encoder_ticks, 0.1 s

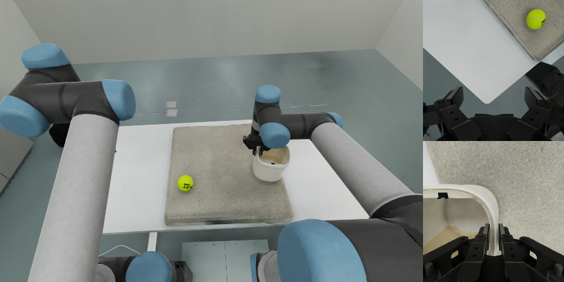R joints -180 -97 115 -108 -91 191, 421 -120 159, -1 -2 -100, 19 98 -2, 12. L joints -178 -112 97 -76 -90 43, 316 396 358, 1 0 -100, -65 -76 -1, 85. Camera -98 50 854, 64 2 -77, -1 -100 -3
5,950,3358,817,1010,4222,12,25,773,3157,1186,1025,2536,85

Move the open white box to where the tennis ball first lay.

4,951,3366,807,1008,4220,0,25,773,3157,1186,1025,2536,85
